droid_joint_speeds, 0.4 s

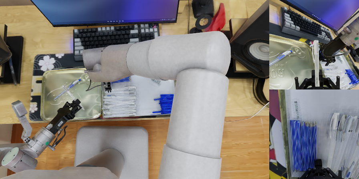R joints 94 11 -127 -86 -122 -44 -33, 373 -56 9, -4 0 -100, -99 -12 4, 0. L joints -28 62 103 -127 -71 -44 29, 284 60 82, 79 -54 -30, -25 -72 65, 8. Camera 164 -166 768, 23 0 -97, -2 -100 -1

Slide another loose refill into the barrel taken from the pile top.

[-0.02, 0.20, 0.03, -0.11, -0.10, -0.02, 0.00, 1.00, 0.00, 0.00, 0.00, 0.00, 0.00, 0.00, 0.00, 1.00]
